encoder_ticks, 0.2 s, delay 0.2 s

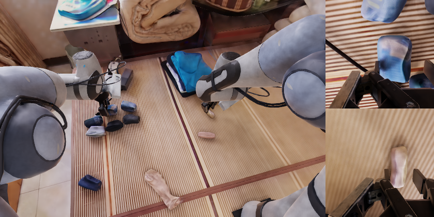R joints 15 19 -17 -135 14 153 -33, 509 -323 38, 0 1 -100, -34 94 1, 42. L joints 2 39 -13 -99 12 135 -98, 655 187 41, -2 0 -100, -99 15 2, 71. Camera 88 59 794, 54 -16 -83, -29 -96 0
2224,2262,1857,511,2204,3792,1677,42,2072,2488,1898,926,2186,3585,931,71

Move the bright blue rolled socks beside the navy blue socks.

2248,2200,1826,497,2150,3749,1716,42,2057,2524,1912,948,2194,3608,910,72
